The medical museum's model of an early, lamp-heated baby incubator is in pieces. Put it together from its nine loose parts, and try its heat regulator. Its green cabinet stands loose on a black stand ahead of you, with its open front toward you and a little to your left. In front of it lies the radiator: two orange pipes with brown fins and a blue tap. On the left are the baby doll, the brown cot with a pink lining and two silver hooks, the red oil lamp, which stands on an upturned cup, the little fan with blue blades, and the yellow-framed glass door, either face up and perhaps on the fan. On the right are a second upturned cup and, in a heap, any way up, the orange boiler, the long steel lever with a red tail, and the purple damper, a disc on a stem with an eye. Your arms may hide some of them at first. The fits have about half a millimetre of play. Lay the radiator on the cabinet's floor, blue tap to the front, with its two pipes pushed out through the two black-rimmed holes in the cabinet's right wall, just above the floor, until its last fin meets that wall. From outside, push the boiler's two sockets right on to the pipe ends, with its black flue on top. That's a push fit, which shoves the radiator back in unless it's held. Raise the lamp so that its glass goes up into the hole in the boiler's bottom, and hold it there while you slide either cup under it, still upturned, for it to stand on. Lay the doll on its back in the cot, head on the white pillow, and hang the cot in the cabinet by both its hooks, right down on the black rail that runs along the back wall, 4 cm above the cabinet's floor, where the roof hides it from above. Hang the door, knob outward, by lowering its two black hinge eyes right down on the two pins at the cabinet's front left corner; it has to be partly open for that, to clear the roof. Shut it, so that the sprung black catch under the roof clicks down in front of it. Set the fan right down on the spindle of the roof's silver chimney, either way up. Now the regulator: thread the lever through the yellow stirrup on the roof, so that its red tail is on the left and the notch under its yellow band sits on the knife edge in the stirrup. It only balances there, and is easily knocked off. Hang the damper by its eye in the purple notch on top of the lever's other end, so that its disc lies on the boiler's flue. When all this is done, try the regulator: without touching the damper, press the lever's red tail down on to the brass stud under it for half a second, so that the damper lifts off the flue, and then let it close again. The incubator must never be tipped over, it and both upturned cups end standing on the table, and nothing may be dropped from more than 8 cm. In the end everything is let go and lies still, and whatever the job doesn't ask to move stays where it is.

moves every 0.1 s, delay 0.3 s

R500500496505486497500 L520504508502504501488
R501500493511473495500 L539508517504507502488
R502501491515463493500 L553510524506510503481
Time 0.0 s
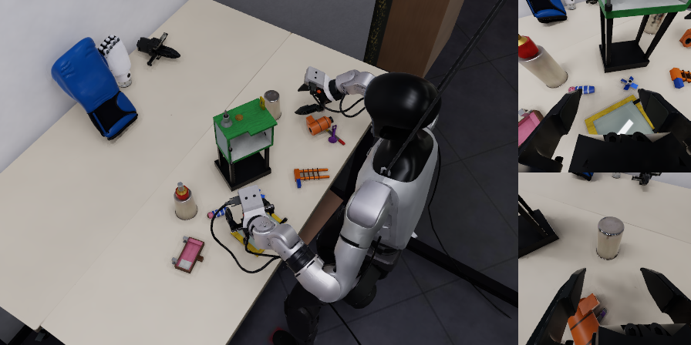C556 R528792510420558513515499599082e600771481 L490791422469553579593502536082e539771358

R500501489515461494500 L554507526507511504487
R501501490516461493500 L556507527507511505481
R503502491516461493500 L557507527508511504487
R504503492516461493500 L552507525507511504481
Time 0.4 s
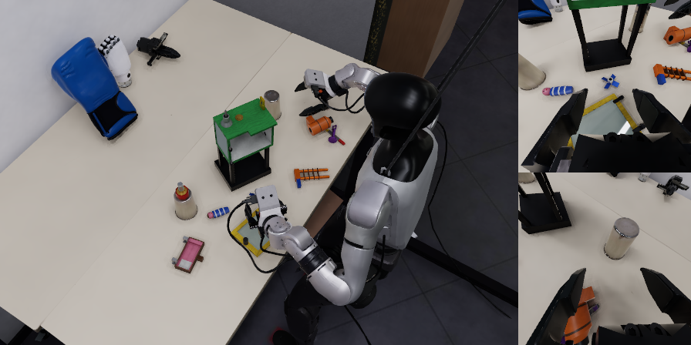C556 R528791508422562495483487598082e601765485 L503795426474549583596501529063e546773357

R505504492516461493500 L547506522506510503487
R507504493517461492500 L536504517505508502492
R509503494517462492500 L529504513503506501500
R510503495517462492500 L518502507502503500500
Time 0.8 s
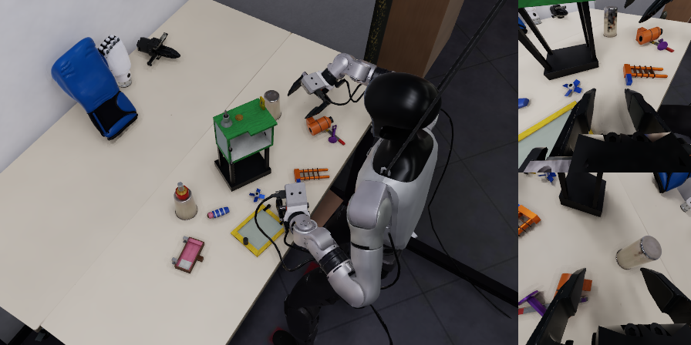C556 R527791504434570472439473575082e597759490 L520798434482542589598504519039e555774357

R510503494517462492500 L511502504
R511503495517462492500 L507501502
R512503495518462493500e476482502 L506500502
R512502495518462493500e478481501 L505500502
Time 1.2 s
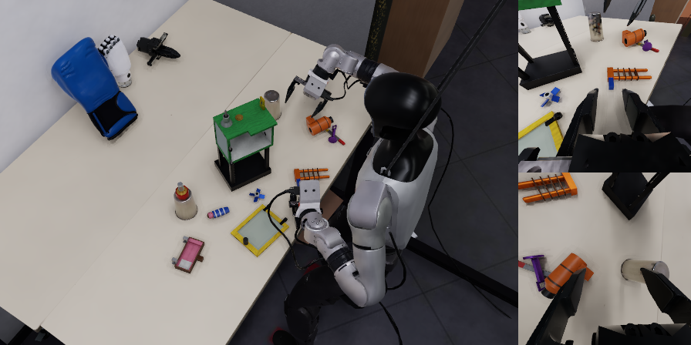C556 R528790501457581461411468532082e588755492 L527799438485538591599506513035e558775357

R513502495517462492500 L505500502
R511501494516462492500 L504500501
R510501495517462493500 L503500500
R511501496517462493500
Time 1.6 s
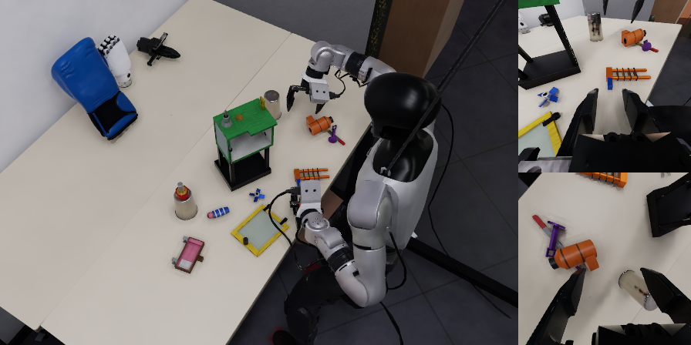C556 R531790498481592466405474481082e579750492 L528800438485538591599506513035e559775357

R510501495517462493500
R510500496518461493495
R510500496518461493495
R510499496518461493490
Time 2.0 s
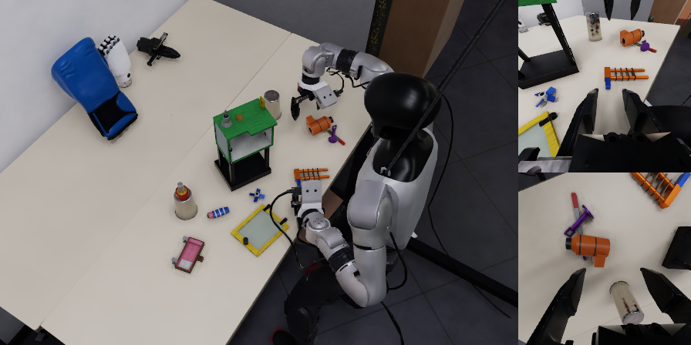C556 R534790495501598482423489437082e573745491 L529800438486538591599505513035e559775357

R510499496519462494492
R511499497519462494488
R510498497519462494491
R509498497519462494487
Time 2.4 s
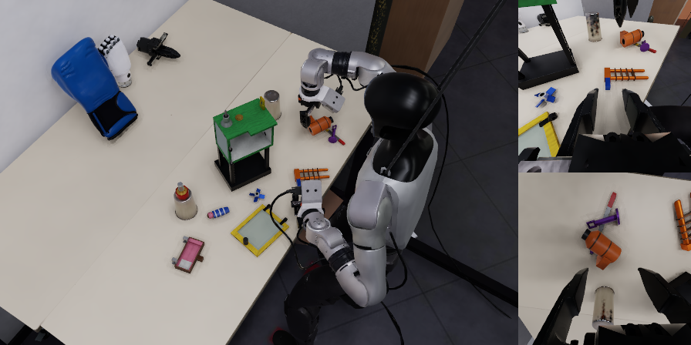C556 R538791492512599506461510408074e571742491 L529800438486538591599505513035e559775357

R510499497519462494491
R509499498517466495487
R507499498515470496491
R505498499511479497495
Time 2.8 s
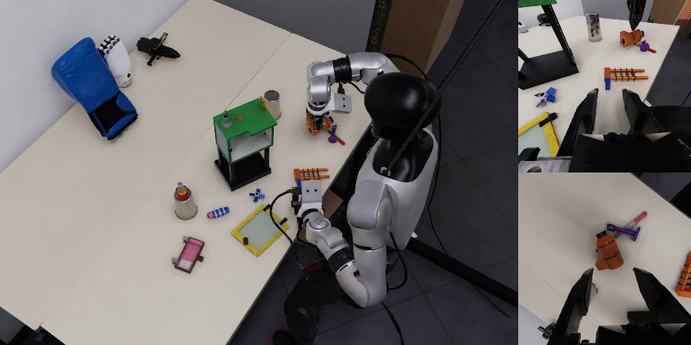C556 R542791490511594533508532406058e572740491 L529800438486538591599505513035e559775357

R503498500508485498500
R501498502505493500500
R499499503503497501500
R498498503
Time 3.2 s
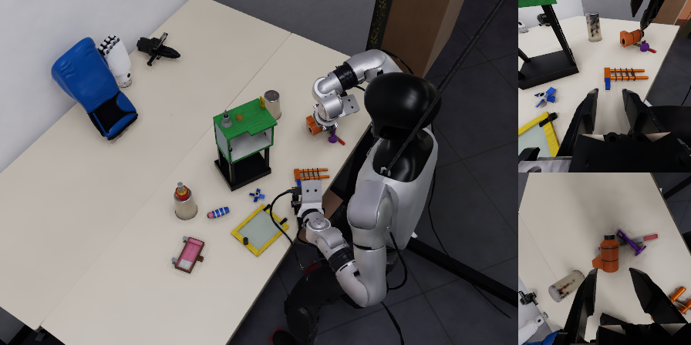C556 R545792488501587548541544420048e571738491 L529800438486538591599505513035e559775357

R498498503
R498499502
R498499503
R498499502
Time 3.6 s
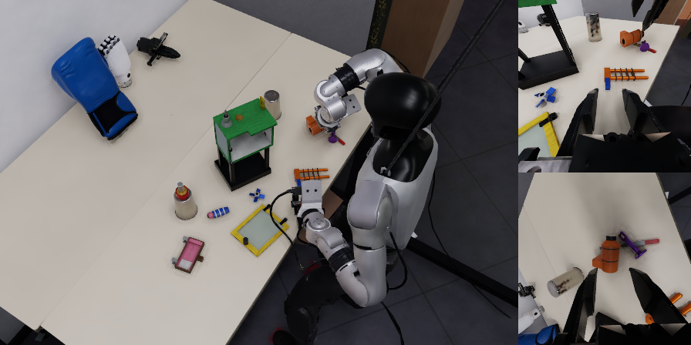C556 R546792488499586551546546424048e572737491 L529800438486538591599505513035e559775357

R498499501e498495499
hold
hold
hold
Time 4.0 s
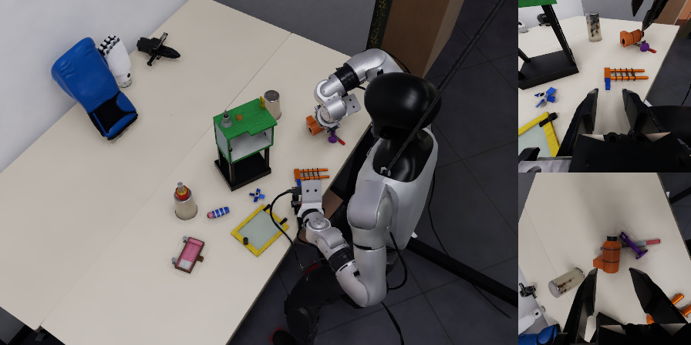C556 R546791488499586551545546424048e572737491 L529800438486538591599505513035e559775357

hold
hold
R500514506 L498508511
R500527512 L496517521
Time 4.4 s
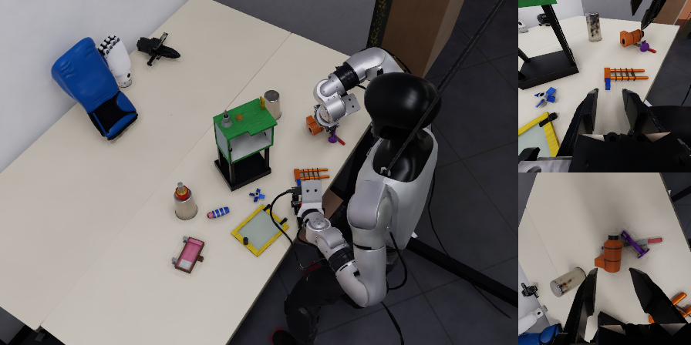C556 R545791489498586552544547424048e571737491 L529800438486538591599505513035e559775358

R497522511 L496517518
R492516514502499503500 L498517517
R493518515e502515498 L498514521
R495514512e502509499 L498509518
R495505508 L500507507
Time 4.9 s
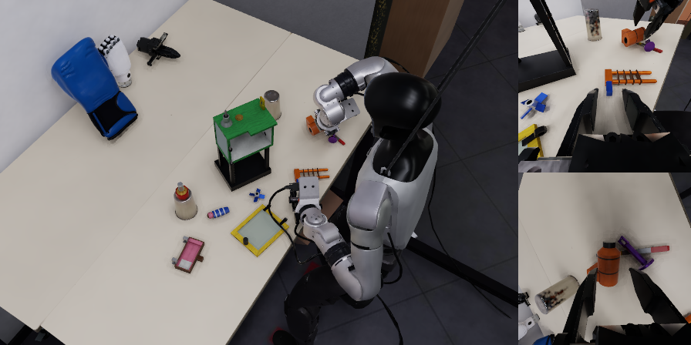C556 R547799491500586551545545423048e573744491 L528803444486538592599505513035e557778363

R496500501 L500504500499501500466
R497499500 L500502501500500500466
L500500501500500500480
L500499501500500500491
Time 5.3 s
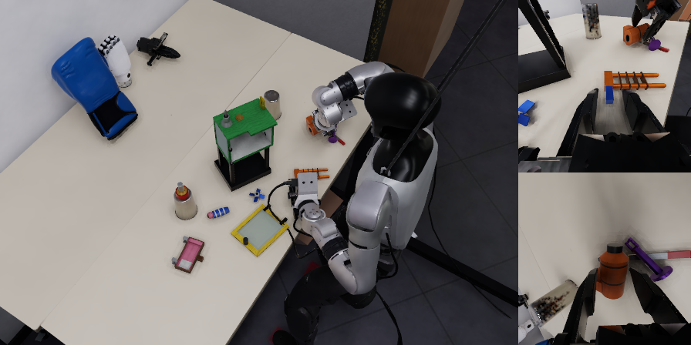C556 R546804495499585552544547424048e574747491 L527806448486538592599505513028e555780367

L500500501500501500491
L500500501500501500491
R499499500500500500460 L500488501
R499500500500500500460 L500478500
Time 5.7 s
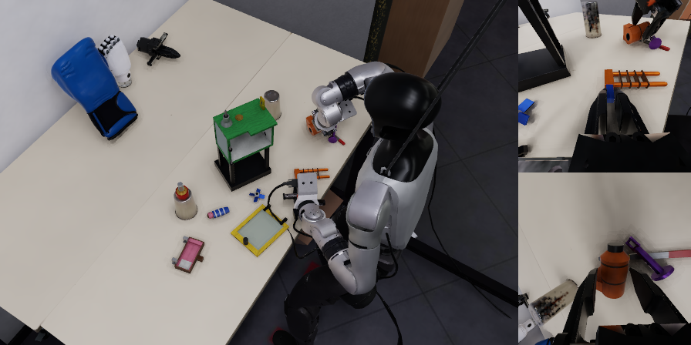C556 R545804495499586552544547424048e574747491 L527806448486538591599505513010e555780366

R500500500500500500463 L499472500
R500500500500500500463 L499480500
R500500500500500500463e498491501 L499490500
Re498491501 L499496500
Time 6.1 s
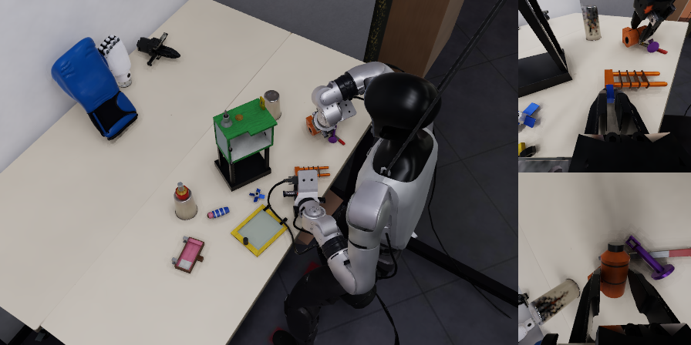C556 R545804495498586552545547424038e573747491 L527803448487539591599505512010e555780366

R502501501 L499497500
R503502501 L499497500
L499497501
L499498501
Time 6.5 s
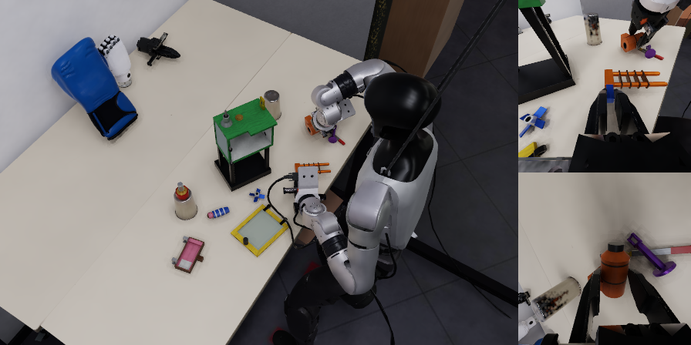C556 R545803494498586551545547424038e573745491 L527800448487539591599505512010e554780366

R501494500
R500489500
R500487499
R500489498
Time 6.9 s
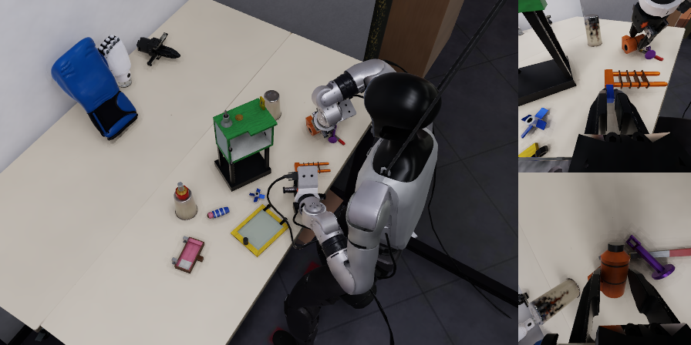C556 R545803495498585552545547424038e573745491 L527799448487538591599505512010e554780366

R501491498e497481500
R501491498e497480500
R502493499
R504495499
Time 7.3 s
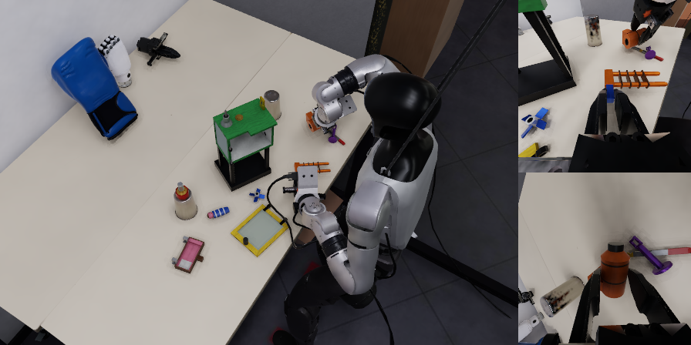C556 R545799495498585552544548424038e573741492 L527799448487538591599505512010e554780366

R502496498
R500497499e498490499
Re498492499
hold
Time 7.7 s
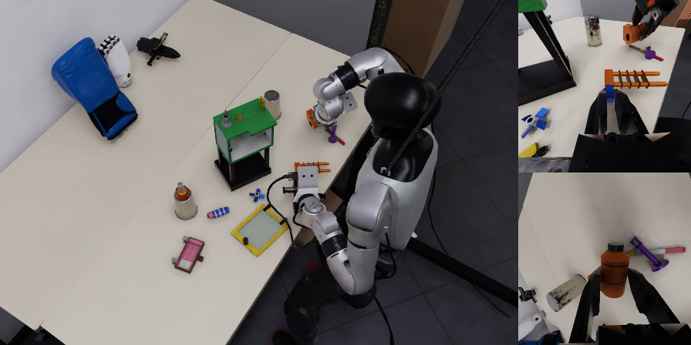C556 R545796495498585552545547424038e572736492 L527799448487538591599505512010e554780366

hold
hold
hold
R497497498489510504490 L485488492500494500491
